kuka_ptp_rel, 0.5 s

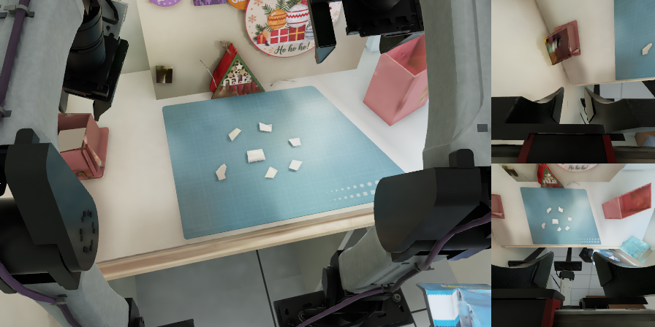R joints -10 84 111 -88 -6 -9, 270 -209 313, 48 1 -88, 1 -100 -1, 87. L joints -9 96 100 -79 -13 14, 320 168 222, 29 18 -94, -31 -91 -27, 44. Camera -120 28 706, 52 -13 -85, -21 -98 2

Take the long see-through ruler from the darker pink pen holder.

L: PTP_REL {A1 0.27, A2 1.07, A3 -1.04, A4 1.16, A5 -1.26, A6 2.03}
L: GRIP(43.2)
